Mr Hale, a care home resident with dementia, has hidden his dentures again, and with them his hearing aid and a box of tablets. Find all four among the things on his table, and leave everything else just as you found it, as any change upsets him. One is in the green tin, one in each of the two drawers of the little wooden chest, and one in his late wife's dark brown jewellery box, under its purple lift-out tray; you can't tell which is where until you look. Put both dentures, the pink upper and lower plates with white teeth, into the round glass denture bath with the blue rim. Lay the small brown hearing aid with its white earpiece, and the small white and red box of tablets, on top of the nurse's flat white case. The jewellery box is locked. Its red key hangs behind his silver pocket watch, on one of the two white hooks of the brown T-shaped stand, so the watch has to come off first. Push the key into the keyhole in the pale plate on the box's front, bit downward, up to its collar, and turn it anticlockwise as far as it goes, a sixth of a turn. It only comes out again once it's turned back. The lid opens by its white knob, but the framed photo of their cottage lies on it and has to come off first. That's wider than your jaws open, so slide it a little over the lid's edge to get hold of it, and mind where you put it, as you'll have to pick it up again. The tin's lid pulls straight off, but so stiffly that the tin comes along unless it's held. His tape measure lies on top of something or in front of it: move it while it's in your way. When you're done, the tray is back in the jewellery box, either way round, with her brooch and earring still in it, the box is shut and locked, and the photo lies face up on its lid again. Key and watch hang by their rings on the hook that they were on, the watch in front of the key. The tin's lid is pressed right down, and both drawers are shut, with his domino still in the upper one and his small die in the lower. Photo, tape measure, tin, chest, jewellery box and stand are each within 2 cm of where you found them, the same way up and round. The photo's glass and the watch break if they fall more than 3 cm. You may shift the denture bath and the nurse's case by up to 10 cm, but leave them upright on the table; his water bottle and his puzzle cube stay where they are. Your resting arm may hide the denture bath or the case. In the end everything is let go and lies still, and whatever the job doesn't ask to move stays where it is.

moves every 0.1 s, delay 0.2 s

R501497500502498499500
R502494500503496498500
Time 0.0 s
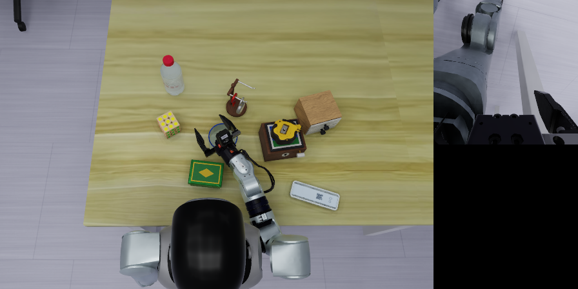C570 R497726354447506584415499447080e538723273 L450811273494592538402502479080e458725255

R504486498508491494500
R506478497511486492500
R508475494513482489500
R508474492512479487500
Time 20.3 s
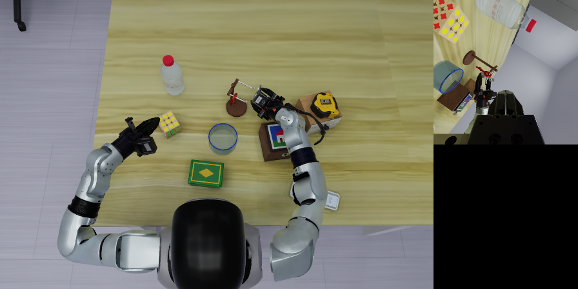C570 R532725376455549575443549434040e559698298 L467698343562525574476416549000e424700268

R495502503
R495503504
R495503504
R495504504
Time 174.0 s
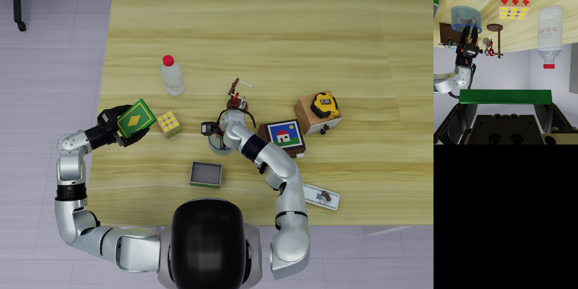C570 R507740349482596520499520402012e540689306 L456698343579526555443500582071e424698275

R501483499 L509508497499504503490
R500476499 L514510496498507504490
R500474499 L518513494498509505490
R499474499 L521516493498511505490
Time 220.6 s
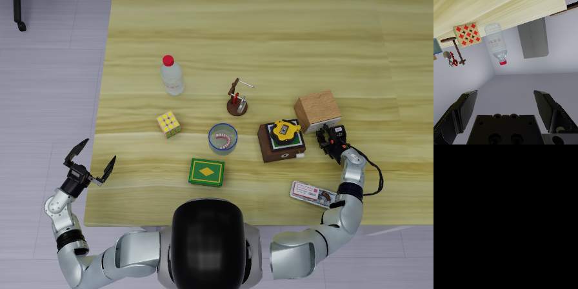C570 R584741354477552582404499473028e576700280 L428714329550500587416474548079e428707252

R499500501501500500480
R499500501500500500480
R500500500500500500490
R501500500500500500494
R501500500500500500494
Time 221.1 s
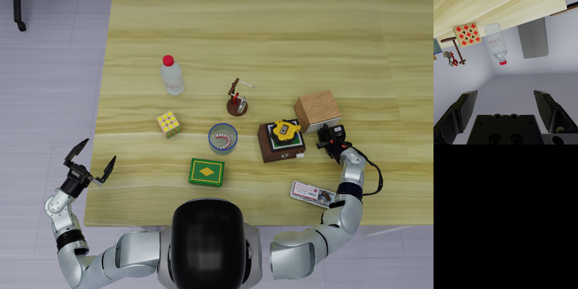C570 R584741354476552582404499472015e576700280 L428714329550500587416474548079e428707252

R501500500500501500494
hold
hold
hold
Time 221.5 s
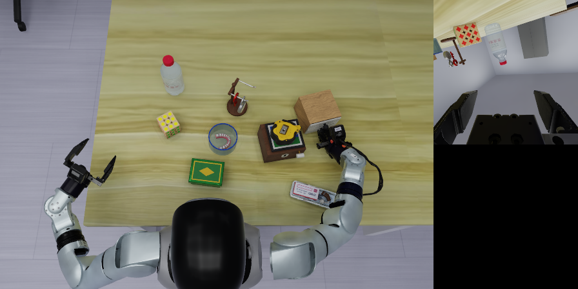C570 R584741355476552582404500473015e576700280 L428714329550500587416474548079e428707252

hold
R503500491
R506500483
R507500478
R507500478
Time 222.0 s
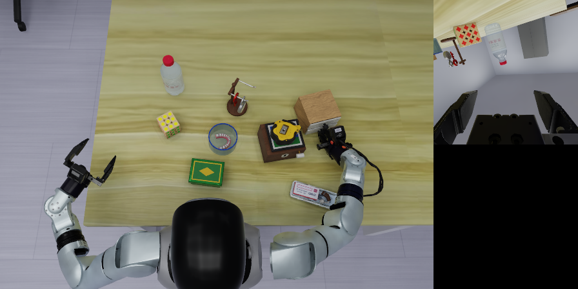C570 R584741353476552582404500473015e577701278 L428714329550500587416474548079e428707252

R507500478
R507500478
R507500478
R507500477
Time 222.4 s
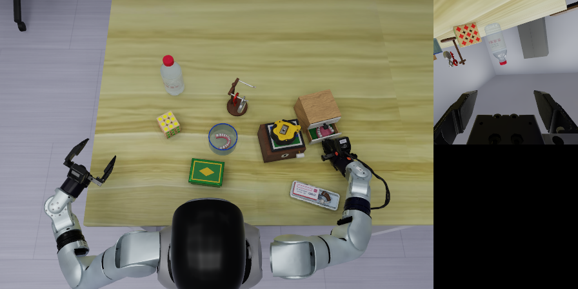C570 R587741343476552582404500472015e580700268 L428714329550500587416474548079e428707252

R506500481
R505500484
R504500491
R502500495
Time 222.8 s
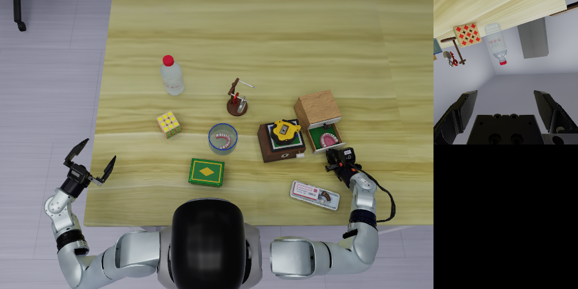C570 R589741337477552582404500473015e582699262 L428714329550500587416474548079e428707252

R502500498
R502500498
R502500498
R502500498
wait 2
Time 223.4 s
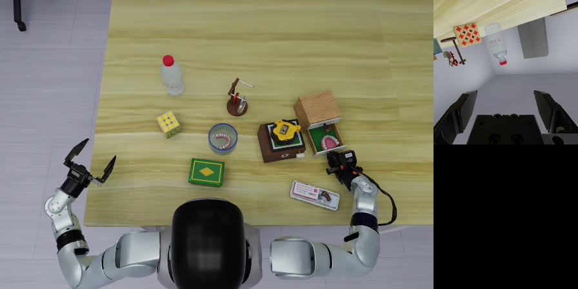C570 R589741336477552582404500473015e582698261 L428714329550500587416474548079e428707252

hold
hold
R501500500500500500514
R501500500500500500512
R501500500500500499508
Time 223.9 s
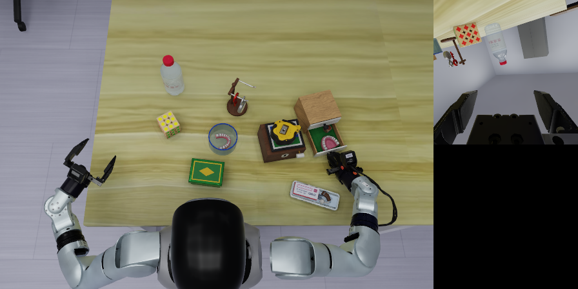C570 R589741335476552582404499473018e582698261 L428714329550500587416474548079e428707252

hold
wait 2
R500492500
R500485498
R500480497
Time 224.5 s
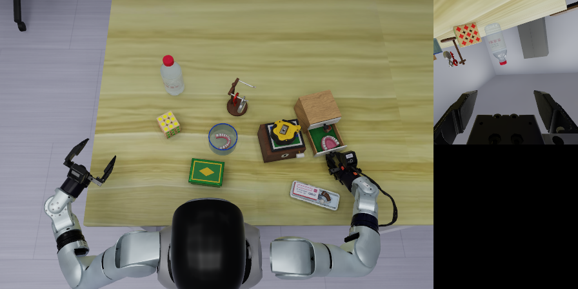C570 R589740335476552582404500472025e582697260 L428714329550500587416474548079e428707252

R499479498
R498482501500499501500
R498486504499498500500
R497484506495496499500
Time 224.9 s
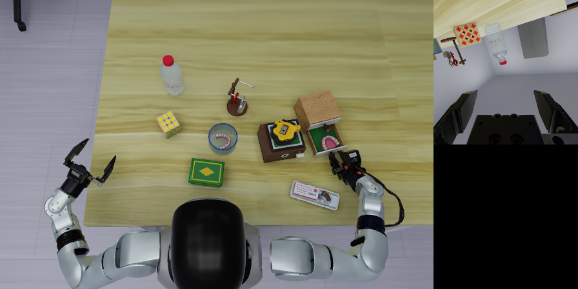C570 R590735334476553582404501472025e584693259 L428714329550500587416474548079e428707252

R496479508493495498500
R496479507490496498500
R496483505488498499500
R497488504487501501500
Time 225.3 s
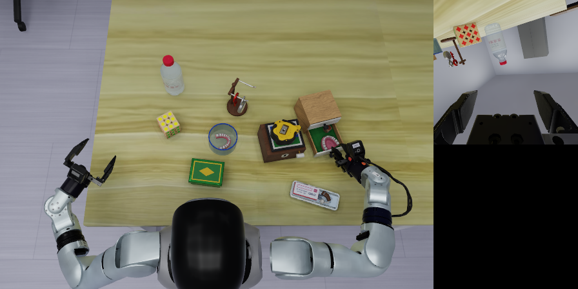C570 R589727337475557578406503467025e585688262 L428714329550500587416474548079e428707252

R498494503487504502500
R499501502486507503500
R499505502486508503500
R497511503485508502500
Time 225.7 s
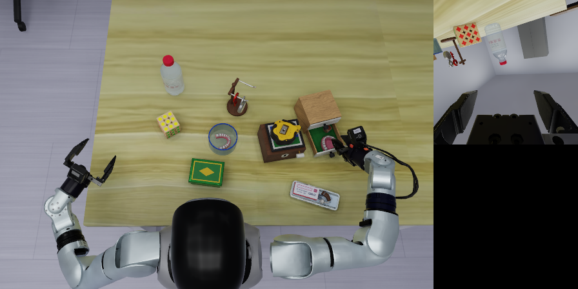C570 R587720340474567570405496469025e585684269 L428714329550500587416474548079e428707252

R495516503484508501500
R495520502482509498500
R495522501481509496500
R497522498480509493500
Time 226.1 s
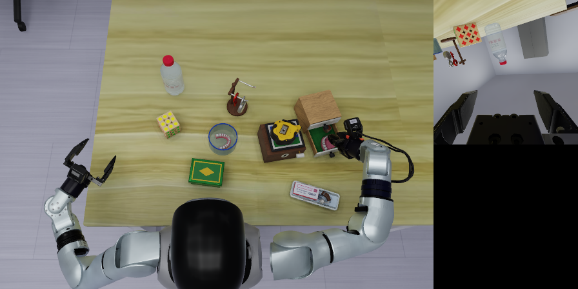C570 R585723343477576561403489478025e583684276 L428714329550500587416474548079e428707252

R501521495480509490500
R505517493482508489500
R507513492485506489500
R507508493489504491500
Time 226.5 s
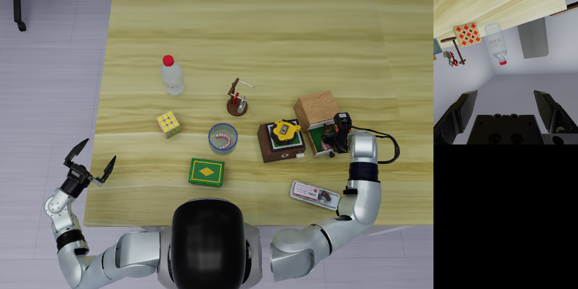C570 R583729343488589545401492489025e579684285 L428714329550500587416474548079e428707252

R505505495493503493500
R503502498496502495500
R500501500498500497500
R499499502
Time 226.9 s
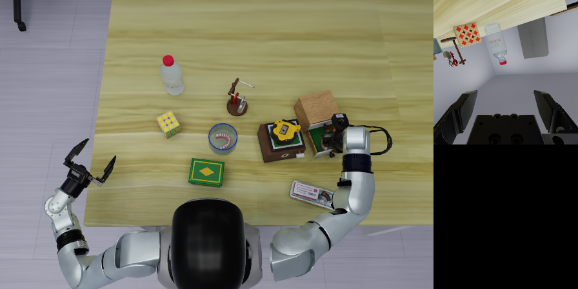C570 R585731341497594535400499495025e577683288 L428714329550500587416474548079e428707252

R499500502
R498499502
hold
hold
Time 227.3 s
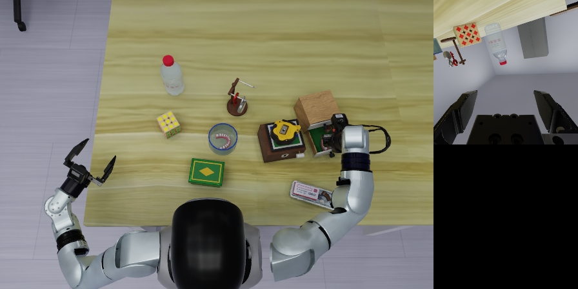C570 R585731341498594535400500495025e577683289 L428714329550500587416474548079e428707252

hold
hold
hold
R500507502
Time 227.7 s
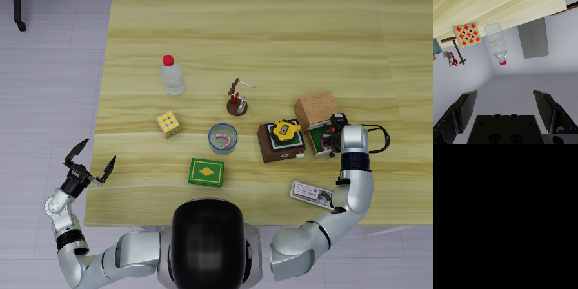C570 R585731341498594535400500494025e576683289 L428714329550500587416474548079e428707252

R500513503
R501518503
R502520502
R502520502
R503519503
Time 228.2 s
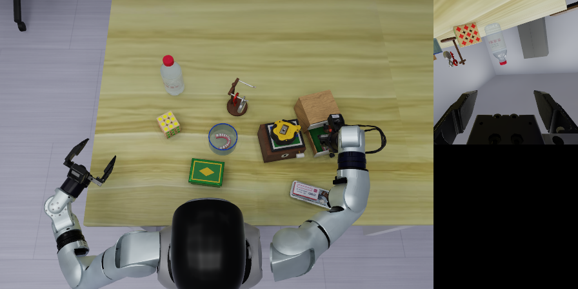C570 R584736342497594535400500493025e575685290 L428714329550500587416474548079e428707252

R504513501
R504507500
R503503498
R501502498
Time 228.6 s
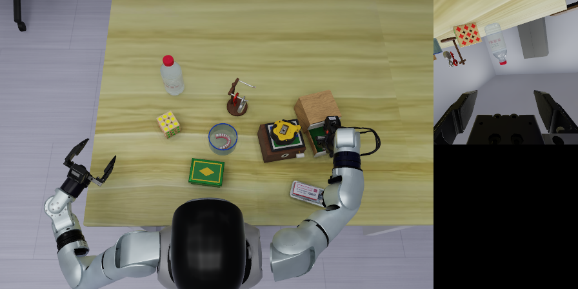C570 R584740344498594535400500494025e574688291 L428714329550500587416474548079e428707252

R500502498
R501501498
hold
hold
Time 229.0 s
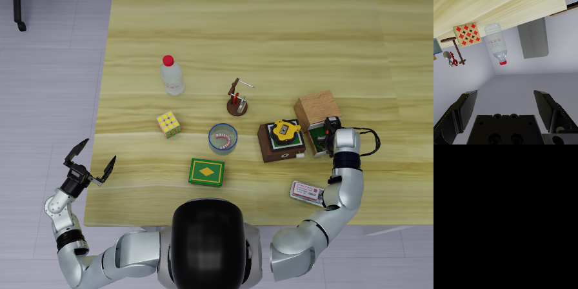C570 R584741343498594534400501494025e574688291 L428714329550500587416474548079e428707252

hold
R500500500500501501475
R500500500500500501475
R500500500500500500488
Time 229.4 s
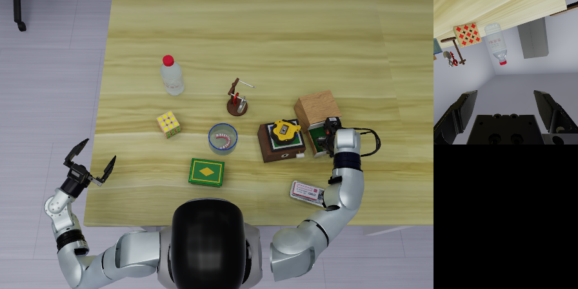C570 R585741343499594535400501494013e574688291 L428714329550500587416474548079e428707252

R500500500500500500491
R500500500500500500491
R500500500500500500491
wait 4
R500493500
R500485500
R499479501
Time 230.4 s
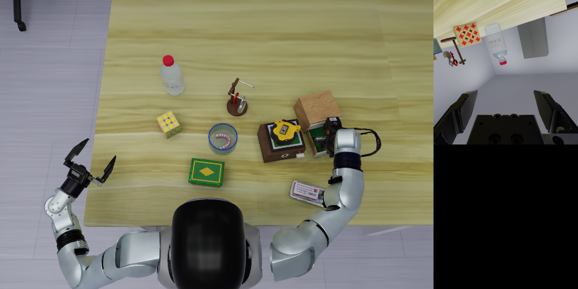C570 R585741343498594535400500494010e574687291 L428714329550500587416474548079e428707252

R498478501
R498483500
R499487499
R498482499499498501491
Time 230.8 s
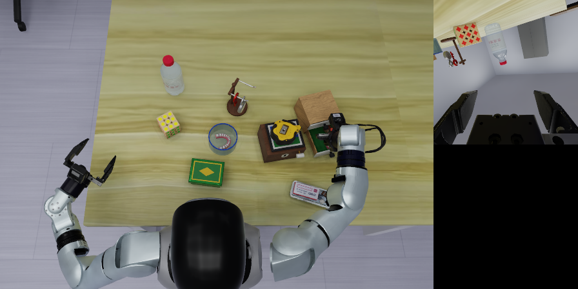C570 R585734343499594535400501495010e575684291 L428714329550500587416474548079e428707252

R497474500499496502491
R491465500499494503491
R486461499499493505491
R469460501500488507491
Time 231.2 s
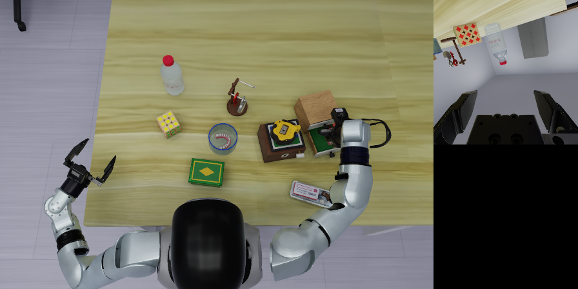C570 R583724344494593535401497490010e575679292 L428714329550500587416474548079e428707252

R455461503501483509491
R440469504501477509491
R433475505501473508491
R426486503501469505491
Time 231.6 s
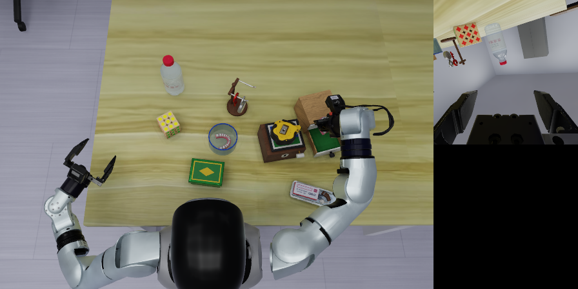C570 R572711346480591536404488475010e573672293 L428714329550500587416474548079e428707252

R425492501502468503491
R424502497503466501491
R425507495504465500491
R429516492504466498491
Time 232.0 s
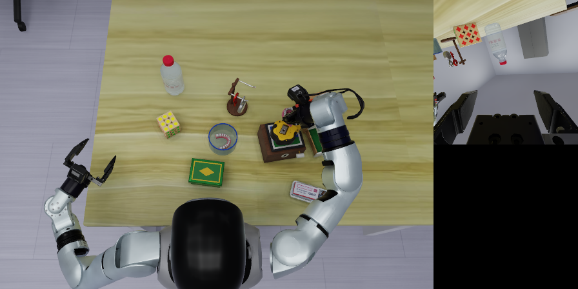C570 R543707348462589524423484438010e565671299 L428714329550500587416474548079e428707252

R433523490505467496491
R444529490507471493491
R455534491508474492491
R468532493508480492491
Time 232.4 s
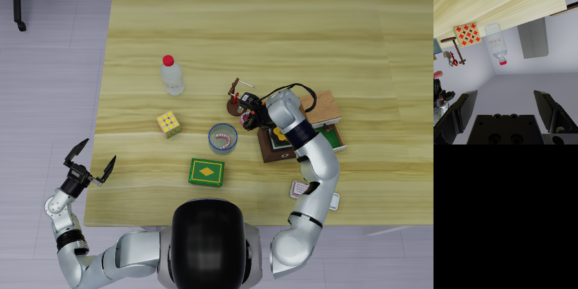C570 R520714345457590511451487414010e557674305 L428714329550500587416474548079e428707252

R476528495507483492491
R485520498506489493491
R490513500505492495491
R496506502504496498491
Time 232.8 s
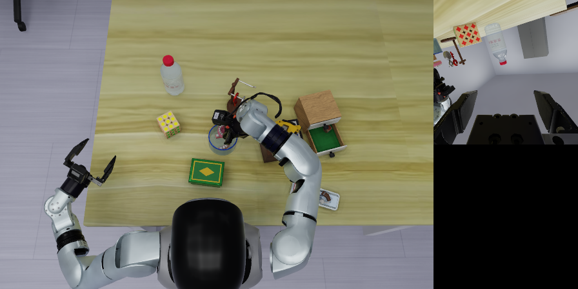C570 R508725342463593506473496404010e549679307 L428714329550500587416474548079e428707252

R497502502502498499491
R497500501
R498499502
R498498502
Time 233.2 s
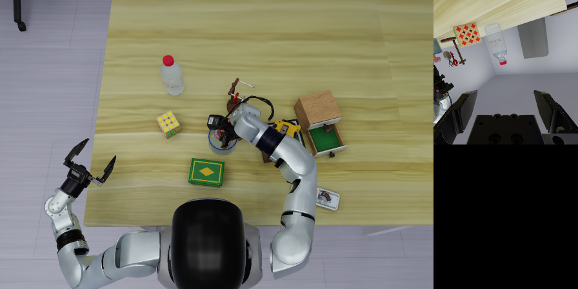C570 R507728341466594507477499403010e548680307 L428714329550500587416474548079e428707252

R498498502
R497498501
R498498501
R499498501
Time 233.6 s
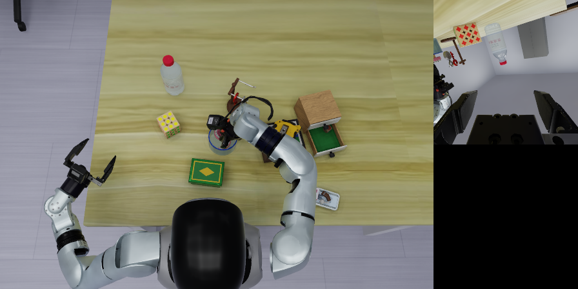C570 R507728342467594507477499403010e547680307 L428714329550500587416474548079e428707252

R499498501
hold
hold
hold
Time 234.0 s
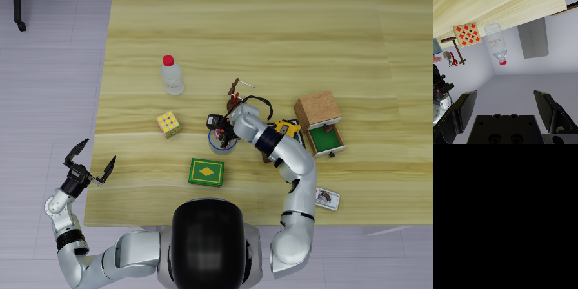C570 R507728342467594508477500403010e547680307 L428714329550500587416474548079e428707252

hold
R500507500
R501515500
R501521500
R502523501
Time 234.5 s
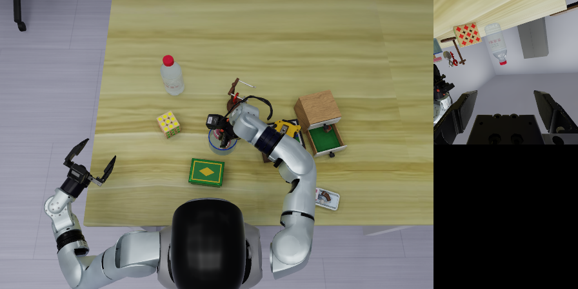C570 R507729342466594508478500403010e547681307 L428714329550500587416474548079e428707252

R502520501
R503517501
R503510500
R502506499
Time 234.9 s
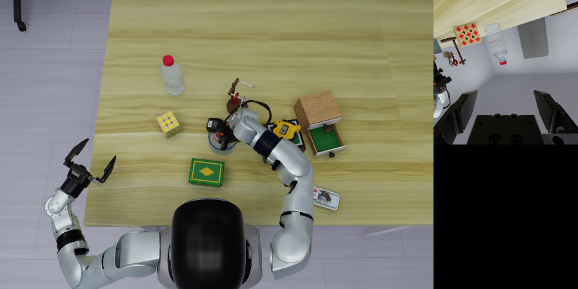C570 R506735342466594508478500403010e547685307 L428714329550500587416474548079e428707252

R502504498
R502504498
R502504498
R502504498
R502504498
R501502499
